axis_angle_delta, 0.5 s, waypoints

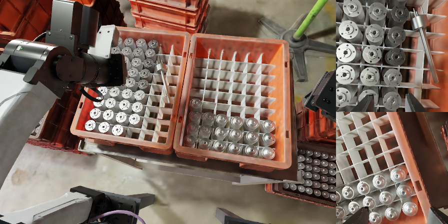R 290 -243 272, 35 5 -94, -35 -92 -18, 45. L 338 197 228, 48 -6 -88, 9 -99 12, 24. Camera 94 -15 666, 33 15 -93, 17 -98 -10

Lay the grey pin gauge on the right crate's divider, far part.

right position: 1.2 4.0 -11.4; rotation: 0.18 0.25 -0.95 52.0; gripper: 3.9
left position: 9.2 -6.7 -9.6; rotation: -0.51 -0.39 0.77 19.6; gripper: 2.3
